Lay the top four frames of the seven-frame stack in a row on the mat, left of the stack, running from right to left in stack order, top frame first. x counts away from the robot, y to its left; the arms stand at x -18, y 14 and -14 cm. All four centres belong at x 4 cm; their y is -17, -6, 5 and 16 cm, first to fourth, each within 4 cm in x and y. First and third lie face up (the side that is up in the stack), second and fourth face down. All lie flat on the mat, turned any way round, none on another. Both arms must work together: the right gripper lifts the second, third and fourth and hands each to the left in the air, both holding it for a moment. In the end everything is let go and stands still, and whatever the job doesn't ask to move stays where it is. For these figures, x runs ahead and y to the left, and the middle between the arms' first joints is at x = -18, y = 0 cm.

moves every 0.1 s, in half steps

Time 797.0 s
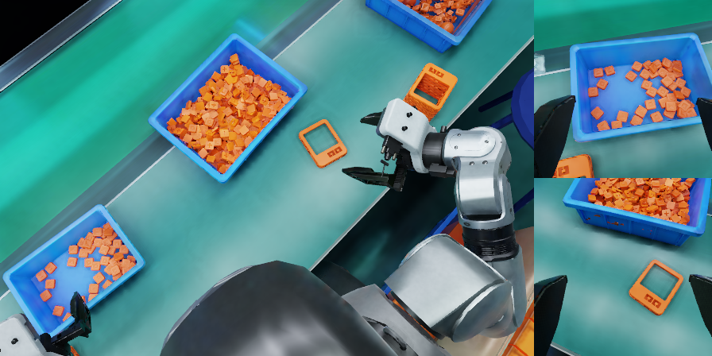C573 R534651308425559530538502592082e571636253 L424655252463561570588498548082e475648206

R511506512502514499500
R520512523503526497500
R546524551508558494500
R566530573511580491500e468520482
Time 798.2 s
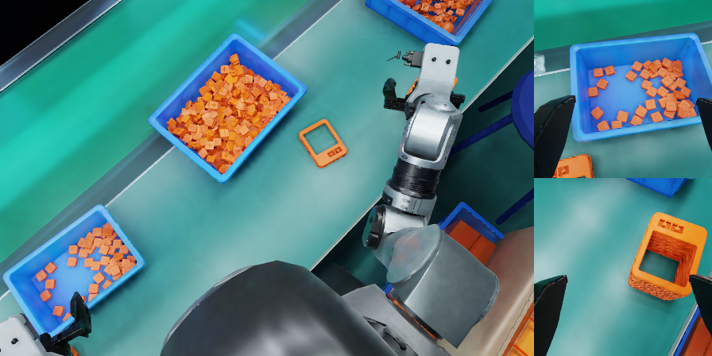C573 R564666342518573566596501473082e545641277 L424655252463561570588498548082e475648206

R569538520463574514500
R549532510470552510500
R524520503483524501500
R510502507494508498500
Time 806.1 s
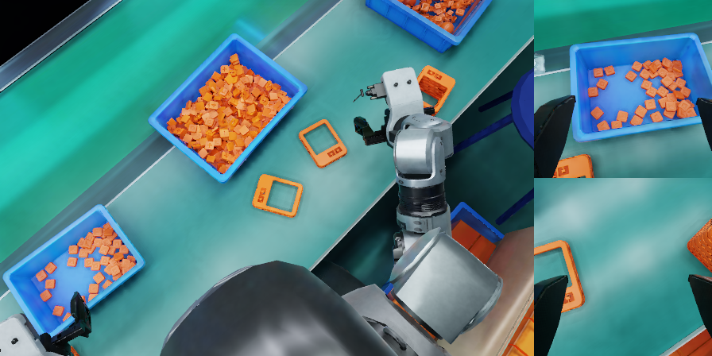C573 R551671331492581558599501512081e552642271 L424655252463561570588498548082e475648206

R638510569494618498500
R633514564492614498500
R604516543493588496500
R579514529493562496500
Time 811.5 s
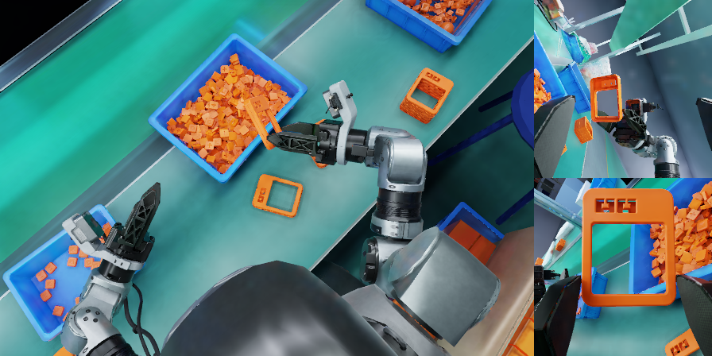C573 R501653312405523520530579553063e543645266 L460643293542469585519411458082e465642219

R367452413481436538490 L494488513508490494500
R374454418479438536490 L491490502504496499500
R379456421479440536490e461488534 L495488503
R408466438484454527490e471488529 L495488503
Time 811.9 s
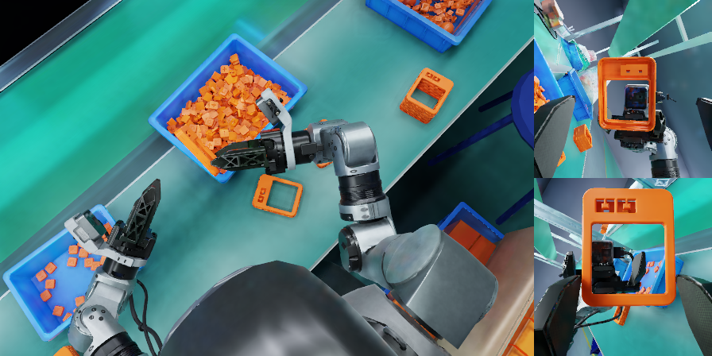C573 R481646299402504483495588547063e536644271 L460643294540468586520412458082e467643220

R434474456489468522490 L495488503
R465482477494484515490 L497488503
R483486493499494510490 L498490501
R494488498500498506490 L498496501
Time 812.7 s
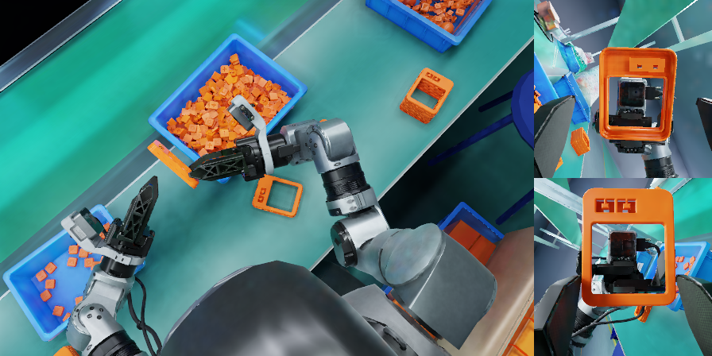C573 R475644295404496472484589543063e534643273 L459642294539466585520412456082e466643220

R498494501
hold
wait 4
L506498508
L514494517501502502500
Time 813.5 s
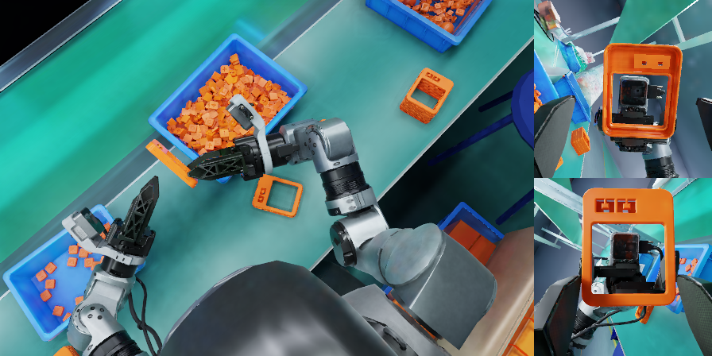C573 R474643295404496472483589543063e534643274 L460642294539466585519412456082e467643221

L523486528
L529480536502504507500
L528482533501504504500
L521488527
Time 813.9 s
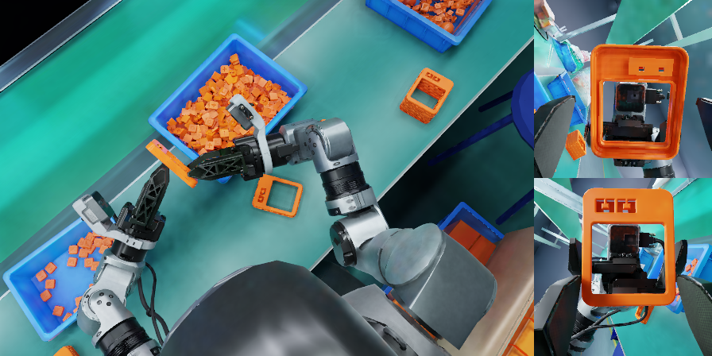C573 R474643295404496472483589543063e534643274 L464639299541465584519413455082e469643224

L514496517
L507496510
L503496505
L503498503
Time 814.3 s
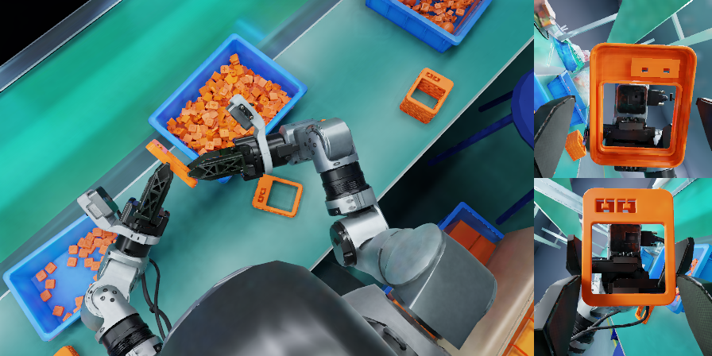C573 R474643295404495472483589543063e534643274 L465639301541466585519413455082e469643225

L503498503
L503498503
L501498502501500502471
L501498502501500502471
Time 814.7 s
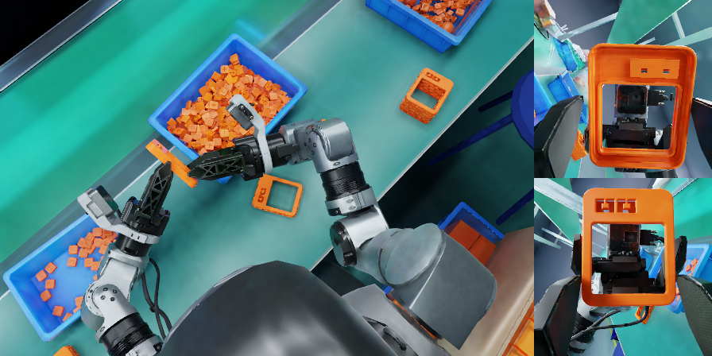C573 R474643295404495472483589543063e534643274 L465639301541466584520413455067e469643225

L502500501499500502483
L502500501499500502491
L500500500499500502491
L500502500500500500491
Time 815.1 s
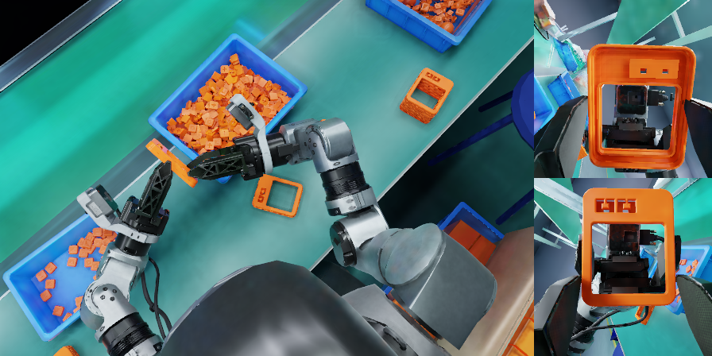C573 R474643295404495472483588544063e534643274 L465638301542466584521413455063e469643225

hold
hold
hold
hold
R500500500500500500519
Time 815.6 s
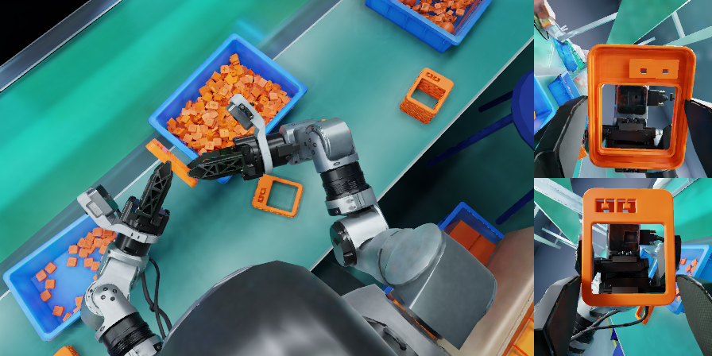C573 R474643295404495472483589543065e534643274 L465638301542466584521413455063e469643225

R500500500500500500519
R500498500500500500514
hold
R509496511 L497500495
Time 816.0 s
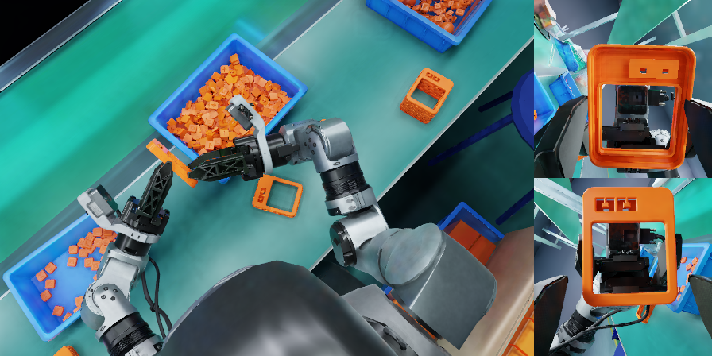C573 R474643295404496472484589543081e534643274 L465639301542466584521413455063e469643225

R519494520e525494520 L492502491
R548500543504512493500e546496522 L497514482494508515490
R569506557508522488500 L499528475490512528490
R594524571516544475500 L520552473479524558490
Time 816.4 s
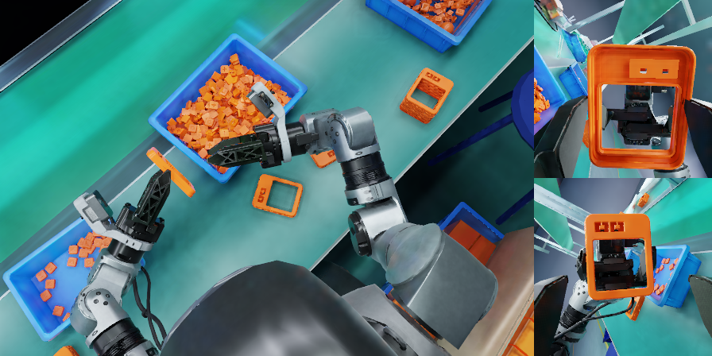C573 R483645302402502480493588547081e541642276 L465642298549475584528414458063e466642223

R613536585525560466500 L538564471475532580490
R626546591529574458500 L548576470468540597490
R633550595532578453500 L553580469466542603490
R637554596533580451500 L551584469465542606490
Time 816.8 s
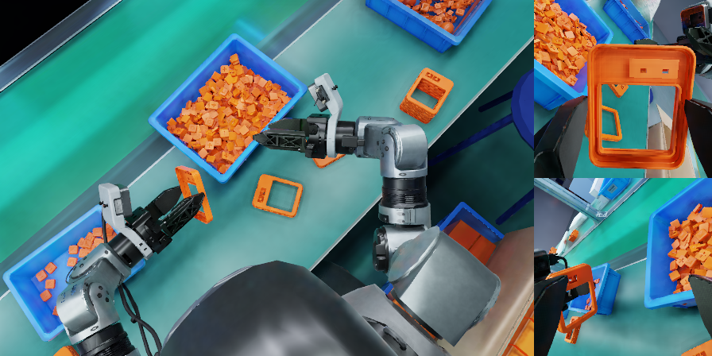C573 R502653315406525522533577554081e548644269 L475654293568522569562432461063e462639221

R642554598533582449500 L549586468465542606490
R645552588522582446500 L545586467465540606490
R652548580510584443500 L541586466465540606490
R656542564487584438500 L535588466468536603490
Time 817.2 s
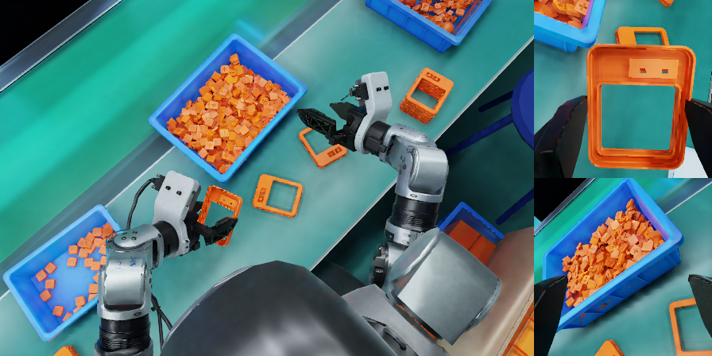C573 R523661329437546563576555535081e546645264 L485669288553574542582470451063e461637225

R657538548470586439500 L532588468470536597490
R661536534457590442500 L518592474476526574490
R666540525450592442500 L504594480482516555490
R665542521449588446500 L491584489491504531490
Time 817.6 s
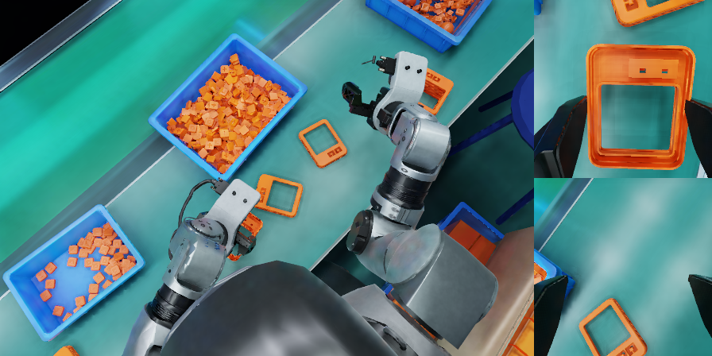C573 R544665338490572569594529482081e540642275 L491685283524594524579495439063e466637232

R663546514449584448500 L492566498498500514490
R648548514460564459500 L489542501500498506490
R632546518472546467500 L493522504
R600538515483524480500 L494510505
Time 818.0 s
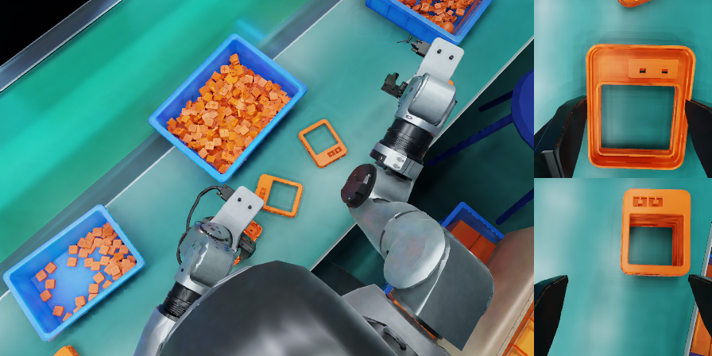C573 R566673343527583549585503447081e538636286 L490692283520595523579498439063e469638232

R566526515493512490500 L497504503
R537512509498504493500 L497502503502498501520
R522504502500502494500 L497502503502498501520
R516496501 L498502501502498501514
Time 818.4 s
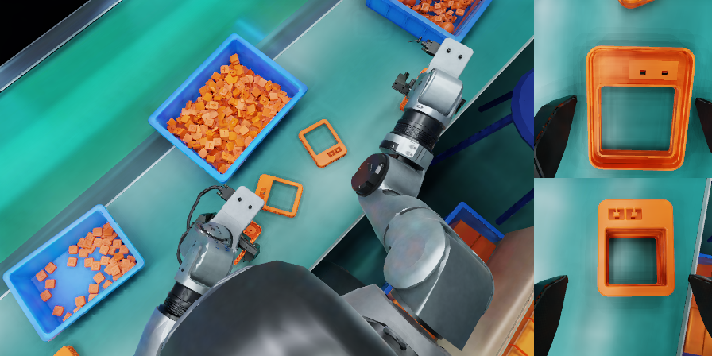C573 R571676345530584546583501444081e541634289 L490693283520595523579498438081e469638232

R515494500
R515496500
R515494500
R511496499
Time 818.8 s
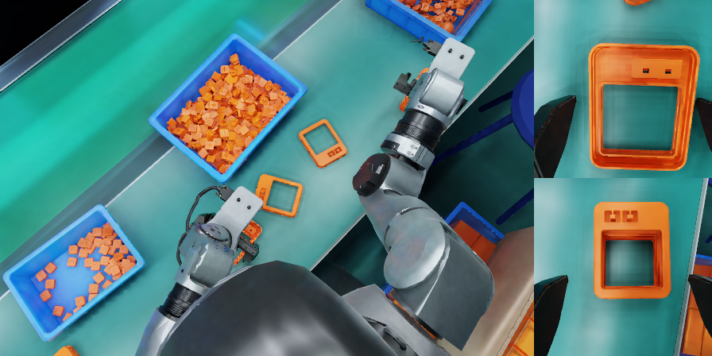C573 R571676345531583546583500444081e541634289 L489693283520595524579499439081e469639232

R508496500
R506496500
R504496501
hold
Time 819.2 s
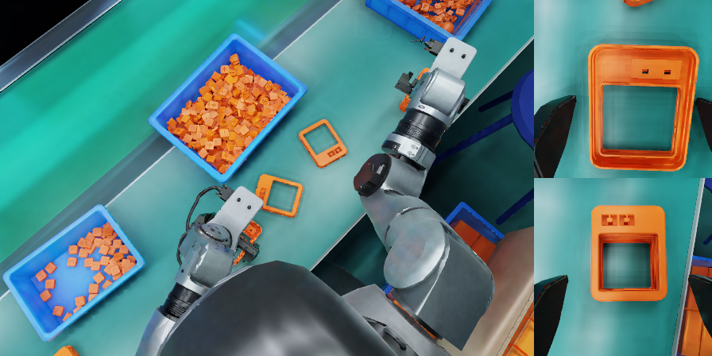C573 R572676345532583546583499444081e542634289 L489693283520595524579499439081e469639232

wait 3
R501512498
R501524498
R501536498
R497546497
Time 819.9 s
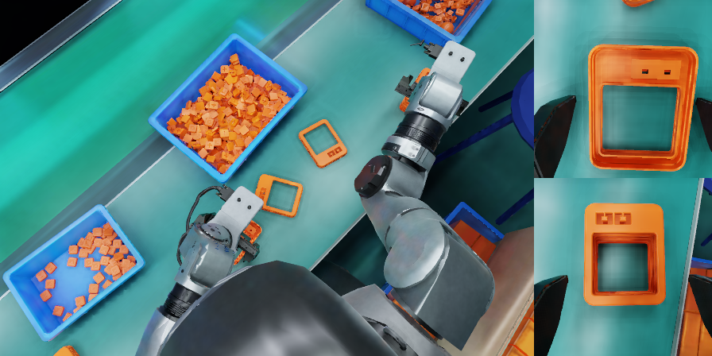C573 R573679345533582546583498444081e542634288 L490693283520595524579499439081e469639232

R496536499
R494524498
R494512498
R496508499
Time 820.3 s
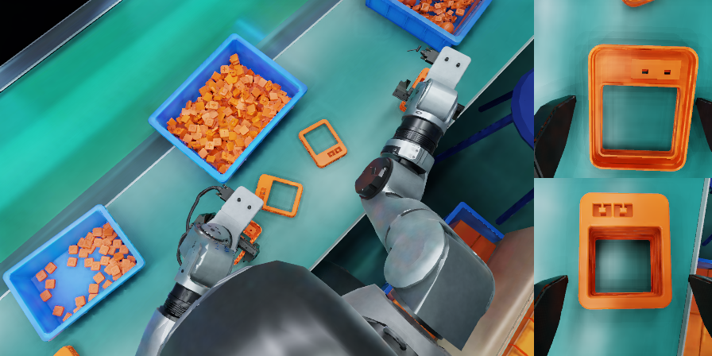C573 R573682344533582546583498444081e542635287 L490693283520595524579499439081e469639232

R496506499
R496504499
R496504499499500502472
R498502499499500502472
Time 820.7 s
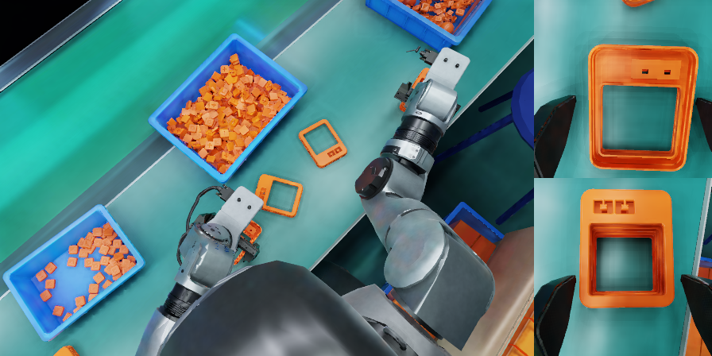C573 R573682344533583546583498444067e542635287 L490693283520595524579499439081e469639232

R498502499499500502483
R499502498499500502491
R499502498499500502491
R499502498500500500491
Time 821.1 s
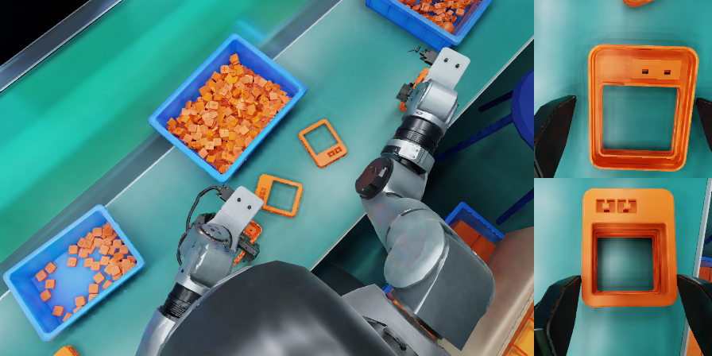C573 R573682344532583546583499444063e542635287 L490693283520595524579499439081e469639232

R501490498 L500488500
R501480498 L500476500
R488464492501486498490 L505448506509508498500
R474450488504472495490 L509424513516516494500
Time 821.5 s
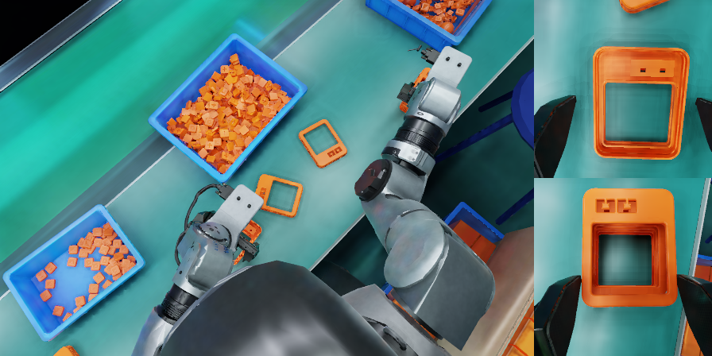C573 R572679343530583547585499447063e543636285 L489688284520594526578501437081e467638231

R446454472509440490490 L524404526539536488500
R422462459512416487490 L537392536554554485500
R396466451517394486490 L547388545568566482500
R375464455519384491490 L555386547570572481500
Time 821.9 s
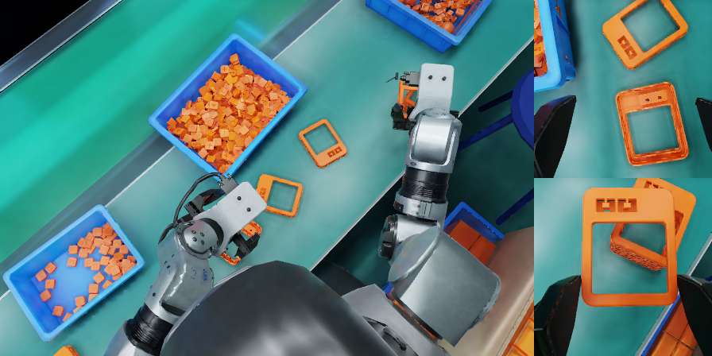C573 R564675333512579560599491492063e552642270 L494671288538581544558516420081e459635227

R368470451517382492490 L545410538557558483500
R369472449519382493490 L530428532545542488500
R375474443517382492490 L513460518525522493500
R379474442519382491490 L501480511513508498500
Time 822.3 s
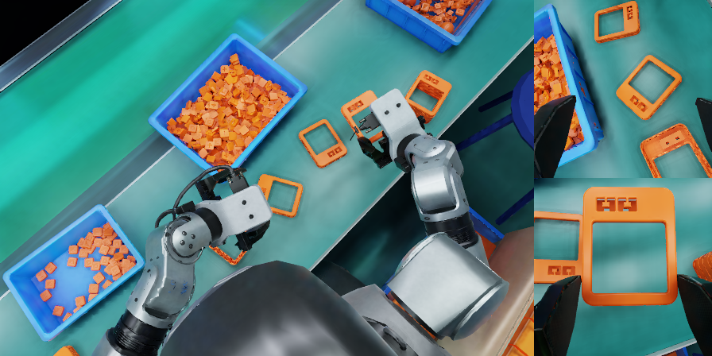C573 R545672322472575560581484557063e566639256 L500661292555567550539532414081e457633225

R382474439519382491490 L496490507
R388478434517384490490 L494494505
R392478433518386489490 L494496505
R399480431516388488490 L496496505
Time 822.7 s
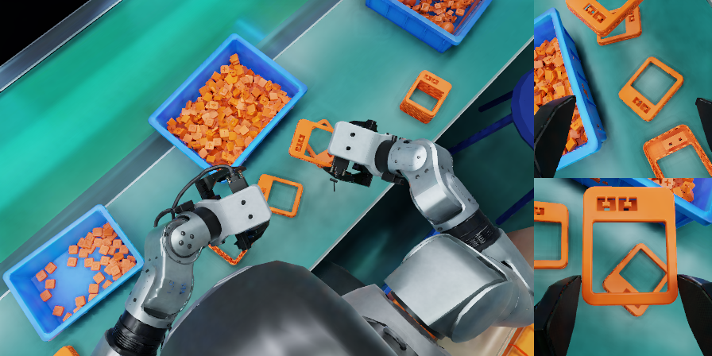C573 R527668311441572535523474594063e575632258 L500660292555566551539533414081e456633225

R409486432517392486490 L497496503
R417488436515398486490 L497498503
R437492451511422491490
R460496465509444492490e484500539
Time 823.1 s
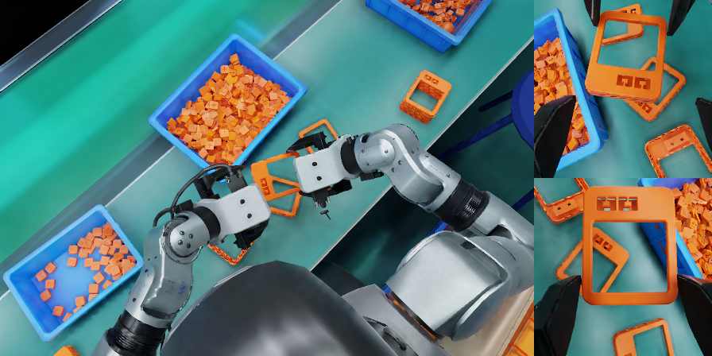C573 R513666302434575504467467589063e575629269 L499660292555566551540533415081e456633225

R484498483506474495490
R496498499505490497490
R504498507
R503496511
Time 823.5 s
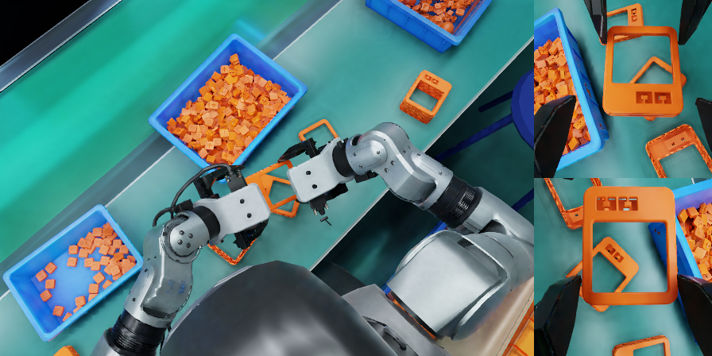C573 R511666299435576498459467585063e574630270 L499660292555566551540534415081e456633225

R505494512
R505494512
R503494511
R502498507
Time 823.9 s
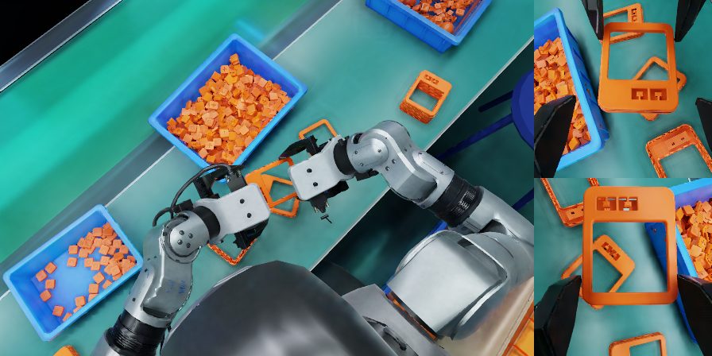C573 R512666300435576499460466585063e574630270 L499660292555566551540534415081e456633225

R501500504
hold
hold
hold
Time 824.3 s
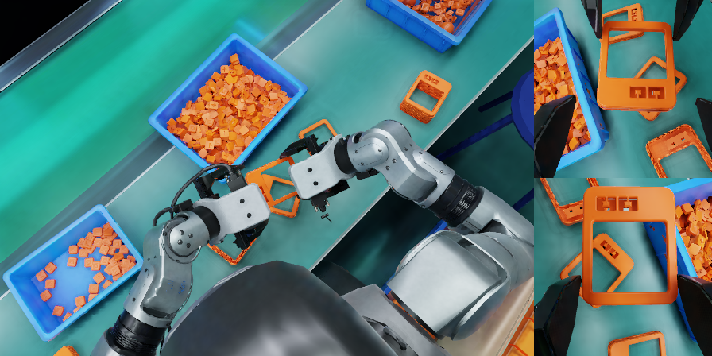C573 R512666301435576500460466585063e574630270 L499660292555566551540534415081e457633225

hold
L505506504498500501500
L508512509
L514522515497500503500
L516530517
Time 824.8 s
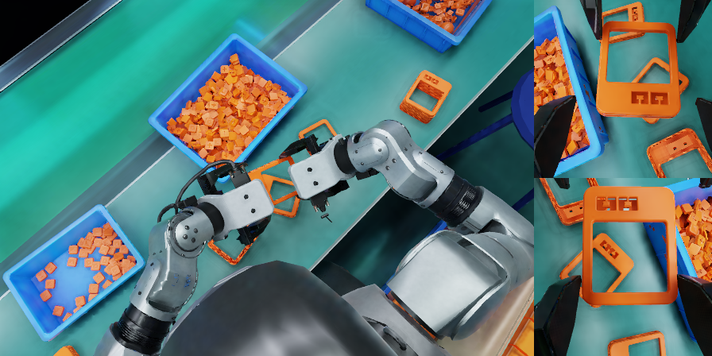C573 R512666301435576500460466585063e574630270 L501662294554567551540533414081e458633227

L516526515
L510522509
L507514504
L506508502
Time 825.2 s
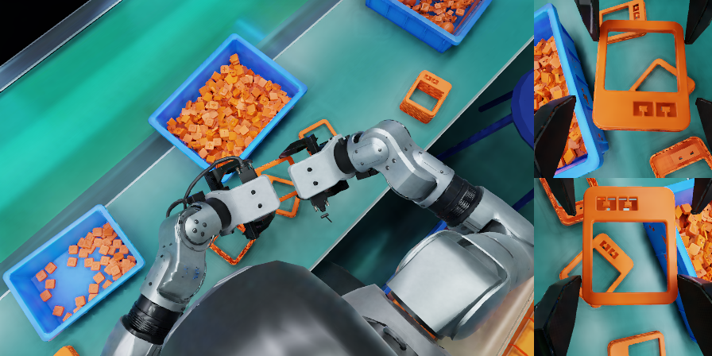C573 R512666301435576500460466585063e574630270 L502665296553567551540533414081e460634229

L504504499
L504504499
L505502497
L505502497
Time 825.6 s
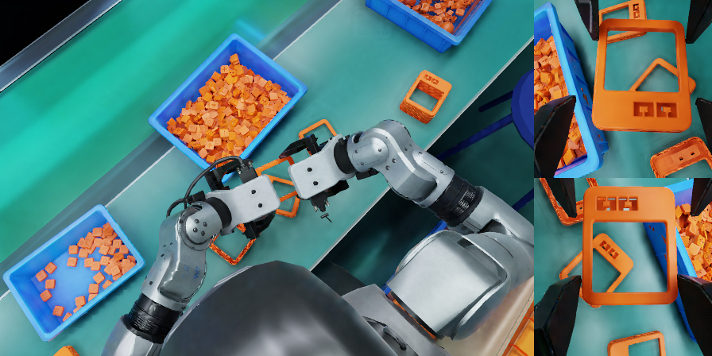C573 R512666301435576500460466585063e574630270 L502665296553568551540533414081e460634229

L505502497499502502472
L504500499500500500472
L502500499500500500483
L502498501500500500491
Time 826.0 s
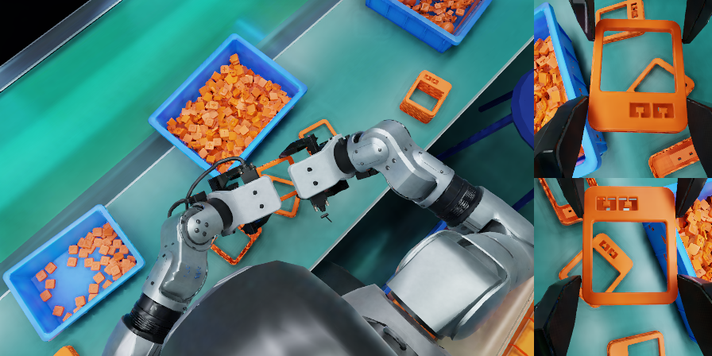C573 R512666301435576500460466585063e574630270 L502665296553568550539533414063e460634229

L502500501500500500491
L502500501500500500491
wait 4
R501500498500500500519
R501500498500500500519
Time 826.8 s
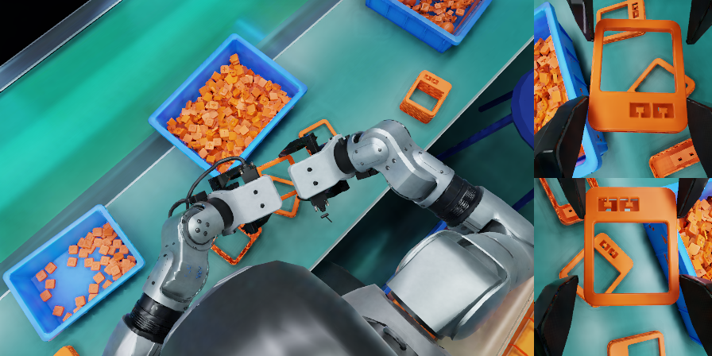C573 R512666301435576500460466585073e574630270 L502665296553568551539533414063e460634229

R502498501500500500514
hold
R513494504 L493500496
R525488507 L487502494
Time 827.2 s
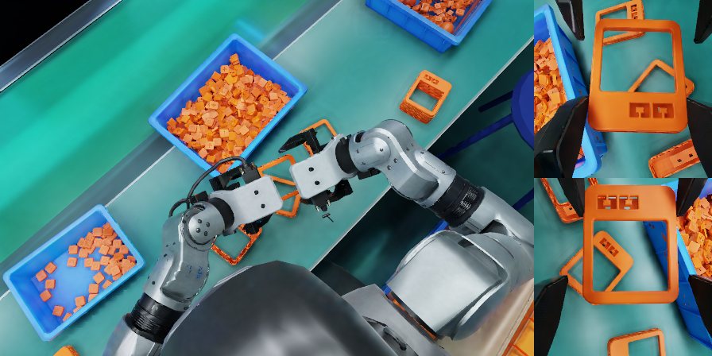C573 R513665301435576500460466585081e575629269 L503665296553568550539533414063e460635228

R546482520497518503500 L470504481497494497490
R562480531496536507500 L455510468495488496490
R570488547493566510500 L435520437487470488490
R569494557492588514500 L425528416482454482490
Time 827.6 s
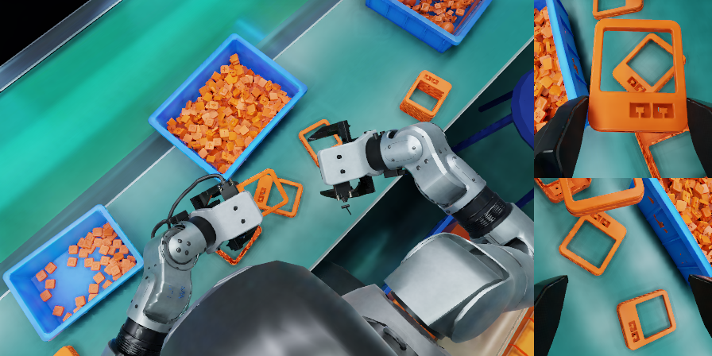C573 R523664305435574514484468593081e578628262 L494669288550569552549527417063e458636219

R571504564489604516500 L410534395476438476490
R578510562488610513500 L405532389476432476490
R580514561486612513500 L405538391476434476490
R583516559484612512500 L407542398479438479490
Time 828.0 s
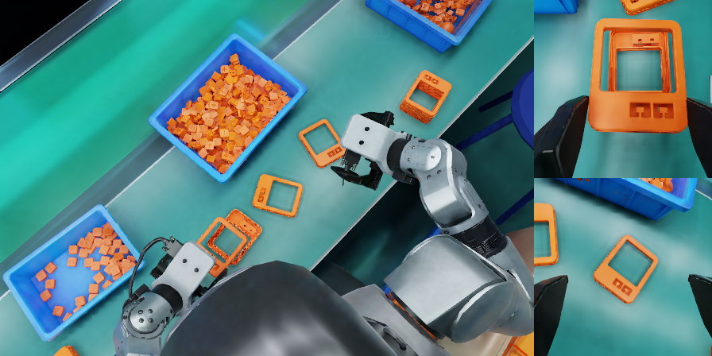C573 R534665315448571548548477585081e573634255 L478677269538572558580505440063e459638197

R585518558484612512500 L421552421487456486490
R589520553483612510500 L433560437492472491490
R594524550483614510500 L453560459497488497490
R595524546481614509500 L469556470
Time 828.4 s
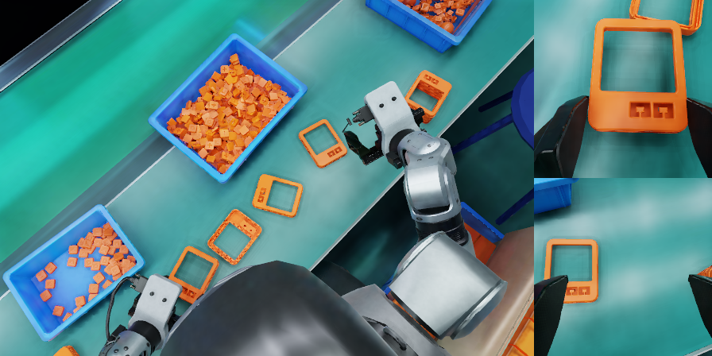C573 R544667326480572567592490539081e559642260 L468686260533573561589498454063e463637188

R598528541478616510500 L484540483
R599530539478616510500 L498528487
R598534535478610510500 L503516488
R597536532476604510500 L503510488
